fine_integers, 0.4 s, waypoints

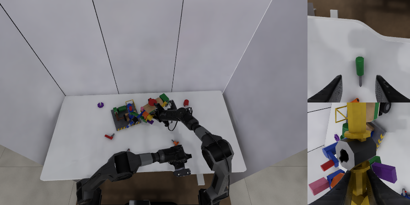R 403 -14 188, 36 68 -63, -51 -42 -75, 16. L 179 -152 72, 14 -10 -98, -12 99 -12, 40. Camera -105 -28 1071, 56 1 -83, 2 -100 -1
40255,-1436,18829,-21005,8254,-1223,1577,17879,-15214,7184,-1990,29977,-1689,3986

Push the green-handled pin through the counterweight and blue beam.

40257,-1437,18826,-20993,8216,-1149,0,18082,-15410,5584,-1989,29990,-1707,2812
